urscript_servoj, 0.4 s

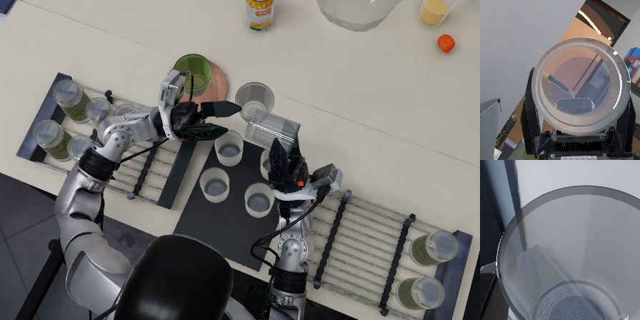R joints -20 0 8 -11 73 8 31, 321 -28 270, 55 41 73, 81 -2 -59, 58. L joints -37 46 -7 5 -92 37 -48, 318 66 262, 26 -88 39, -83 1 56, 68. Camera 41 -69 1020, 27 11 -95, 38 -93 0
servoj([-0.3552, -0.0001, 0.1329, -0.1904, 1.2664, 0.1376, 0.5482]) # right
rq_move(75) # right
servoj([-0.6415, 0.8077, -0.1266, 0.0839, -1.6098, 0.6451, -0.8438]) # left
rq_move(44) # left

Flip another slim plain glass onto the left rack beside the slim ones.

servoj([-0.3540, -0.0002, 0.1329, -0.1906, 1.2665, 0.1376, 0.5482]) # right
rq_move(200) # right
servoj([-0.7287, 0.6697, -0.1880, 0.0176, -1.6040, 0.6121, -0.6488]) # left
rq_move(40) # left
